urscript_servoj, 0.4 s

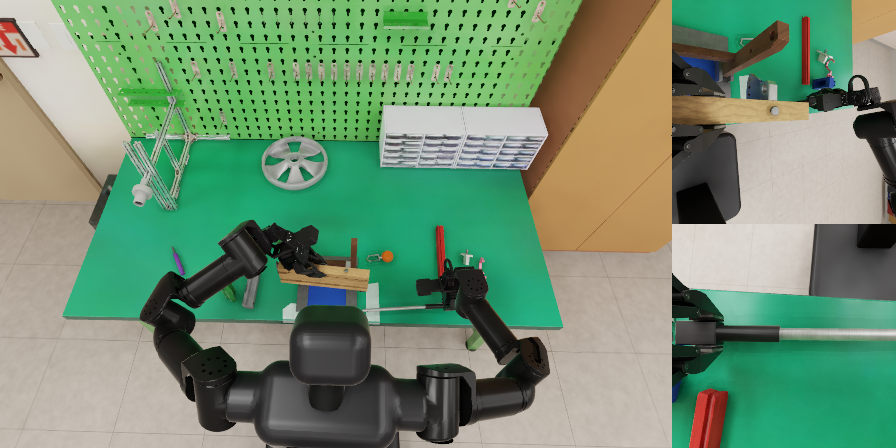R joints -23 -58 43 -93 27 19 80, 411 -397 39, -4 -2 -100, 99 9 -4, 26. L joints -52 45 -48 -120 30 58 -63, 407 41 292, -7 -70 -71, -100 8 3, 28. Camera -151 -29 1428, 54 2 -84, 4 -100 0
servoj([-0.3989, -1.0112, 0.7506, -1.6314, 0.4794, 0.3273, 1.3877]) # right
rq_move(193) # right
servoj([-0.9059, 0.7819, -0.8302, -2.0962, 0.5218, 1.0187, -1.1053]) # left
rq_move(190) # left

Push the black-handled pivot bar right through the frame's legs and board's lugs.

servoj([-0.4043, -1.0488, 0.7234, -1.6962, 0.4673, 0.3531, 1.4239]) # right
rq_move(227) # right
rq_move(220) # left
